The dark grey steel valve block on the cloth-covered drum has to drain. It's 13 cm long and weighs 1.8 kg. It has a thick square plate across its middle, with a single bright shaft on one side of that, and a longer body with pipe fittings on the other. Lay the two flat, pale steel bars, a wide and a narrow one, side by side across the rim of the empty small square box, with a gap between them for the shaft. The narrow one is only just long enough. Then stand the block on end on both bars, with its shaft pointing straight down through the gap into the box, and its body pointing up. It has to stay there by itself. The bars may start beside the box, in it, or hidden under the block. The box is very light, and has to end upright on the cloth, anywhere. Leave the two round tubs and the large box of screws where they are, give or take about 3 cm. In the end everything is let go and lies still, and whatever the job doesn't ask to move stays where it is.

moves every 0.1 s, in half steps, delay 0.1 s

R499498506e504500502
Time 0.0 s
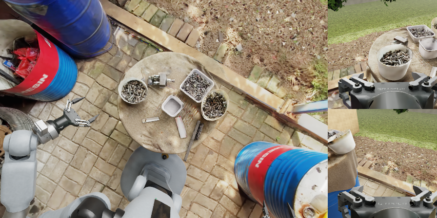C586 R622715165506560580600499493102e557679039 L417710269562556555566501425102e357683141

R496492522503496500500e518498504
R489486547507492500500e536496509
R484480570509488499500e553496516
R475474592510486500500e569494524
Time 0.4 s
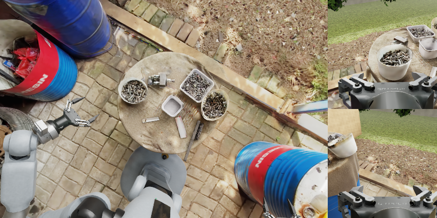C586 R621712173503557582600500497102e563679041 L417710269562556555566501425102e357683141

R463466610513482501500e585490533
R449464620514480502500e595484543
R436464630512480503500e603480554
R419464637511478505500e611476568
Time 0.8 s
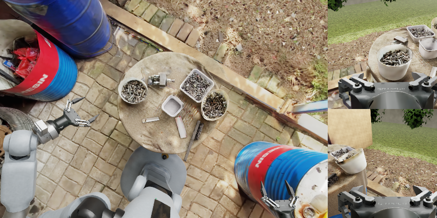C586 R612705197492549587600501508102e581675050 L417710269562556555566501425102e357683141

R404466638507476507500e613470582
R391472632506476508500e610464596
R377480627504478509500e604458608
R365492617498478511500e596452621
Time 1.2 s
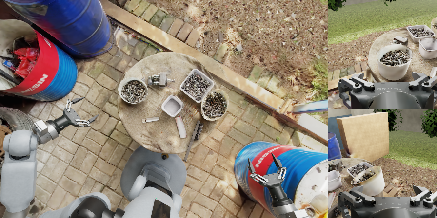C586 R592698224477543587597507523102e602668068 L417710269562556555566501425102e357683141

R356504605493478510500e585446633
R355518589487482507500e571442641
R352532574483484504500e556438647
R355546555481484501500e540432649
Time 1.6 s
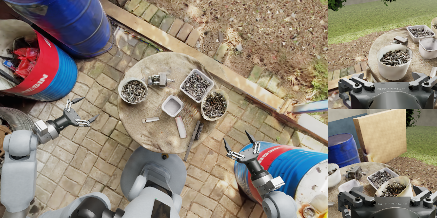C586 R564701243464548580593515533102e616657095 L417710269562556555566501425102e357683141

R362558537479486498500e523432649
R372572518473490493500e507432647
R384580502472492488500e492434646
R399586489472494485500e479438638
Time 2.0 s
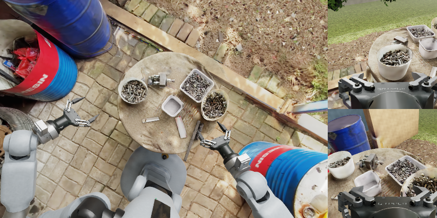C586 R539715249462562568592518535102e619644125 L417710269562556555566501425102e357683141

R418590475473496483500e467442629
R437588467473496480500e458446616
R453582462476496477500e452452605
R469574461478498476500e450458592
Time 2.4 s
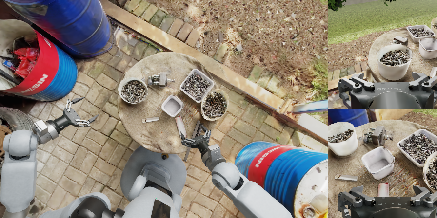C586 R526733243471579554594512533102e612634148 L417710269562556555566501425102e357683141

R481564460482498478500e451464577
R490554463486498480500e455470564
R497542468487500482500e462478550
R500530476491500487500e471486535
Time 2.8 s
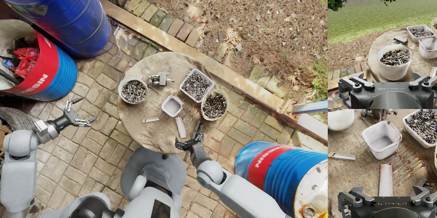C586 R524745236483588545595503532102e604628162 L417710269562556555566501425102e357683141

R501516487495500493500e482490520
R501506494e493496507
R500500500
hold
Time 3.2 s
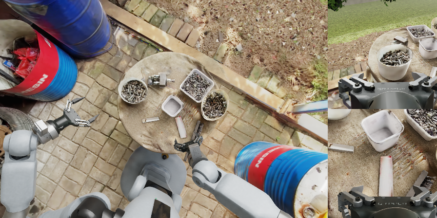C586 R524747234485589543595500532102e601626166 L417710269562556555566501425102e357683141

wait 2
R498512501500500497488
R497524502500500497488
R494532502499500498479
R500532503498502497485
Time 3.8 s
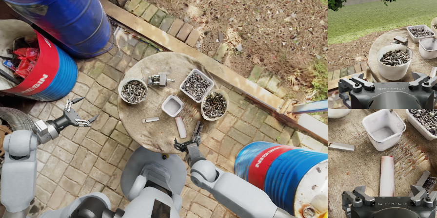C586 R523750234486589543595499532088e600628169 L417710269562556555566501425102e357683141

R499530506499504496481
R497530507500502497487
R497528510499502498487
R499522516499502498493
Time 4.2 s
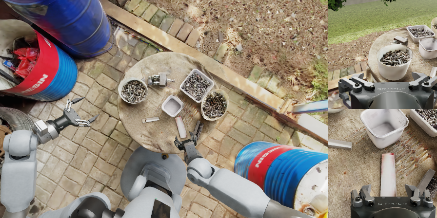C586 R522755235489590543595497531068e597631174 L417710269562556555566501425102e357683141

R498518521500500500493
R496516522500500500495
R498518521500502500493
R497518520500500500495e499526513
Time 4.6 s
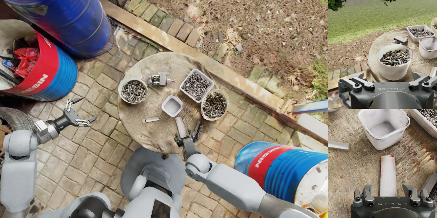C586 R521759239489590543595497531061e596634177 L417710269562556555566501425102e357683141

R497516520500500500493e503530510
R495516521500502500495
R498510514500502500466
R499502506500500500468
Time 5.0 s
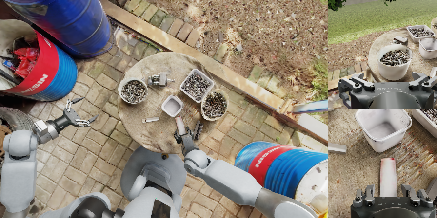C586 R520762242489590542595497530046e596638179 L417710269562556555566501425102e357683141

R501500502500500500477
R501500502500500500485
R501500502500500500485
R501500502500500500485
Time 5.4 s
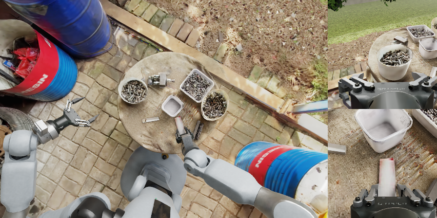C586 R520762242489590542595497531038e596636179 L417710269562556555566501425102e357683141

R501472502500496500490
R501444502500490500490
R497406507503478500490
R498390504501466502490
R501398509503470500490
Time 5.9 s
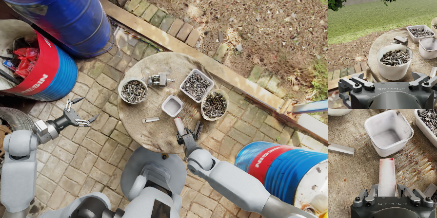C586 R519747241482591538589499546038e597629172 L417710269562556555566501425102e357683141

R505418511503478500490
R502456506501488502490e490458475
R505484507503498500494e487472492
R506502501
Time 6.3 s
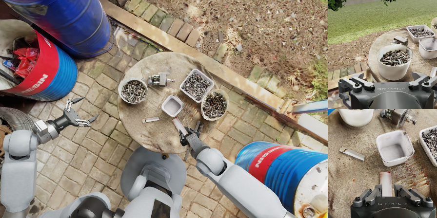C586 R519736242477590538584499554023e598621165 L417710269562556555566501425102e357683141

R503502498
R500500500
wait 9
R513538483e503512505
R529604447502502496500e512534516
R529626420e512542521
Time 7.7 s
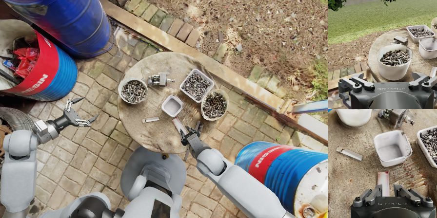C586 R523744241479589542584495553023e598621166 L417710269562556555566501425102e357683141

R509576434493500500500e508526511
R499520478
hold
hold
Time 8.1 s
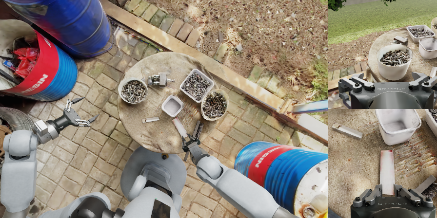C586 R524754233479590539584496553023e599625168 L417710269562556555566501425102e357683141

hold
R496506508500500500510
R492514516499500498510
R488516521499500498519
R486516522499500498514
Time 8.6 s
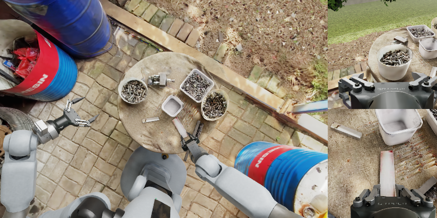C586 R523756235480590538584496554035e597627171 L417710269562556555566501425102e357683141

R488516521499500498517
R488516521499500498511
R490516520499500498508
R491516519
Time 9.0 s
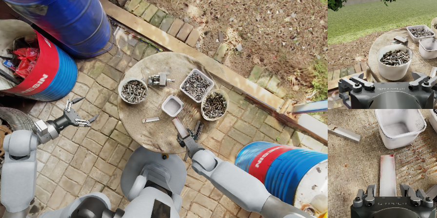C586 R521759239481591537584496553052e595630176 L417710269562556555566501425102e357683141

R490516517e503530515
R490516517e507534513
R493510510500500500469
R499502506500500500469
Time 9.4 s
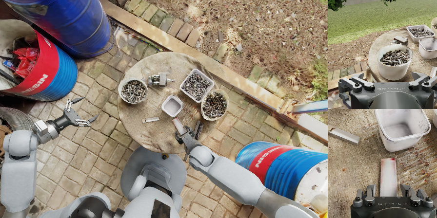C586 R519762242481591537584496553046e594633179 L417710269562556555566501425102e357683141

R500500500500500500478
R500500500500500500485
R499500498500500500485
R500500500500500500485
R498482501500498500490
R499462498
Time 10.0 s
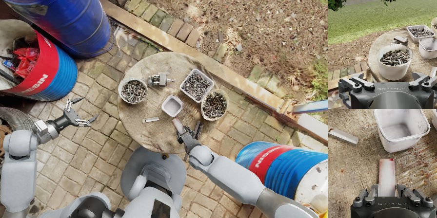C586 R519762241481591537584496554038e595632177 L417710269562556555566501425102e357683141

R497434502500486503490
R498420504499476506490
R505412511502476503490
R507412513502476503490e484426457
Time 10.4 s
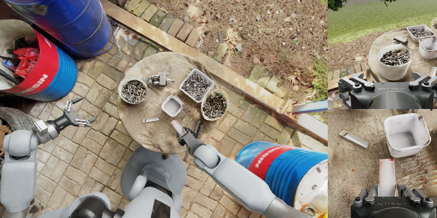C586 R519748240474591532576499565038e595624171 L417710269562556555566501425102e357683141

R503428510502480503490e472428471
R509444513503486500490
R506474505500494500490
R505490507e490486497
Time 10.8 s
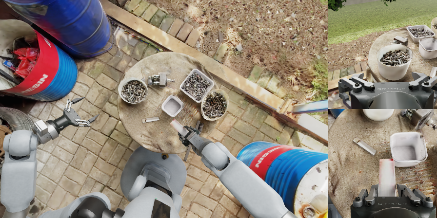C586 R518737241468590529568501574038e593615166 L417710269562556555566501425102e357683141

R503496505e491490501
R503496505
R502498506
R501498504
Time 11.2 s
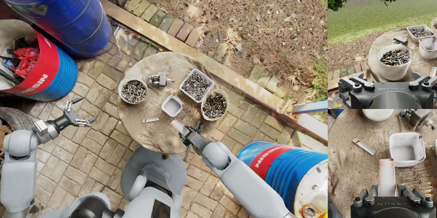C586 R519737241469591529568500573038e592614166 L417710269562556555566501425102e357683141

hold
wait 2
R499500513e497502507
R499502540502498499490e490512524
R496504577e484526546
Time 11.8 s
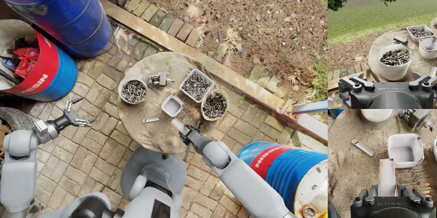C586 R519737244469590529568500574038e591615169 L417710269562556555566501425102e357683141

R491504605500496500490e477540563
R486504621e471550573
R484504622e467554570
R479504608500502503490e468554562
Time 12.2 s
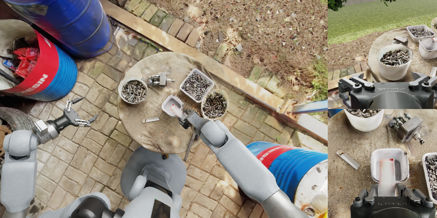C586 R517738266468591528566500575038e586623180 L417710269562556555566501425102e357683141

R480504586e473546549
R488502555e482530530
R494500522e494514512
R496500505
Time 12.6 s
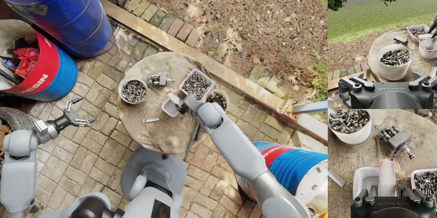C586 R514739277468590528567500575038e582629187 L417710269562556555566501425102e357683141

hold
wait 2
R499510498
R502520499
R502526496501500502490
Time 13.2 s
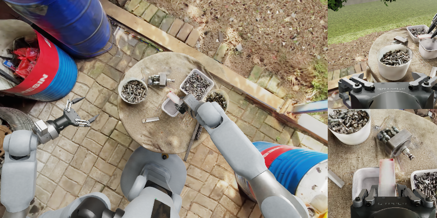C586 R514740277467590528566501575038e582630188 L417710269562556555566501425102e357683141

R503528498
R502522496e491498504
R500518497e487492507
R502508499500500500514
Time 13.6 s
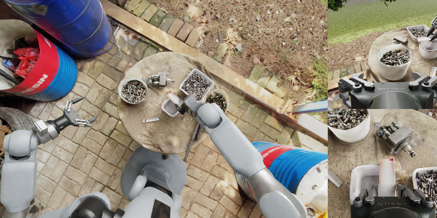C586 R514745277467590528567501575038e582632189 L417710269562556555566501425102e357683141

R502502499500500500510
R502500499500500500507
hold
hold
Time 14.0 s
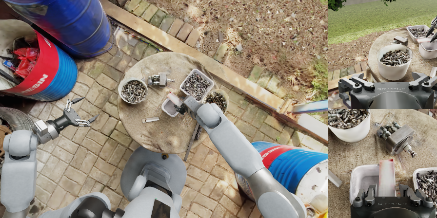C586 R514745277467590529567501575047e583630187 L417710269562556555566501425102e357683141

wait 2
R507482490501500502500
R513464483503500505500
R528450463510500510515
R537446442514500517515
R544444427516500518523
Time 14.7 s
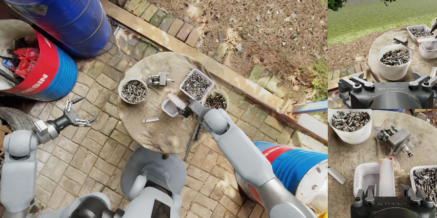C586 R519735271460585535567500575058e591627177 L417710269562556555566501425102e357683141

R544448424516500518515e573478389
R543446423517500520521e567484383
R546448423516500518515
R544450427516500518521
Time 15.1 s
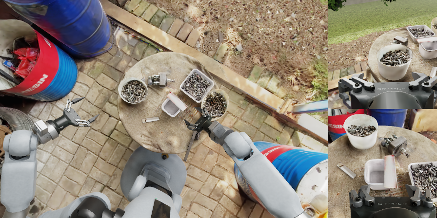C586 R529724257450574545567500574082e605625155 L417710269562556555566501425102e357683141

R542450431516500518514
R534460444512500513514
R526468457510500510508
R509482479505500507505
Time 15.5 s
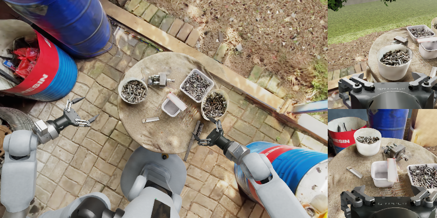C586 R536715246443564552566499575099e613627136 L417710269562556555566501425102e357683141

R503496493
hold
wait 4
L508500501e498502504
L528504505500506497500e494504516
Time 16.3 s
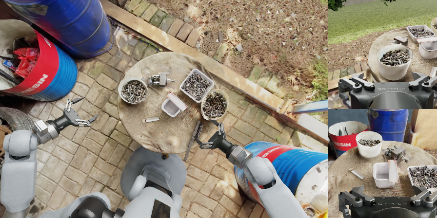C586 R536714245442563552567500574101e614628132 L417710270562556555566502425102e357683142

L560506509500514493500e490508534
L589508510500518490500e486512552
L610508510501522487500e486514567
L634508502501528487500e485512582
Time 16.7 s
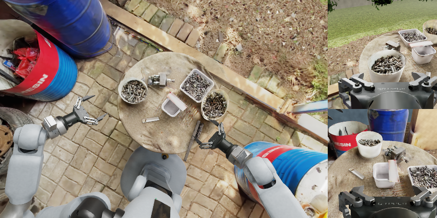C586 R536714245442563552567500574101e614628132 L433712272572551547557497418102e354684152

L653506494501532487500e485508597
L662506480498534487500e488502607
L666510464497536490500e494494615
L666512450495536493500e500484623
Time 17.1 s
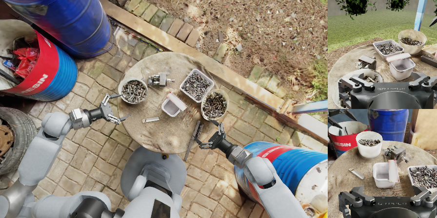C586 R536714245442563552567500574101e614628132 L466714269585545529535493407102e353684173

L657516434495536496500e508472627
L642524423496536501500e514458626
L618536418492532506500e521444623
L595546417491528511500e528428615
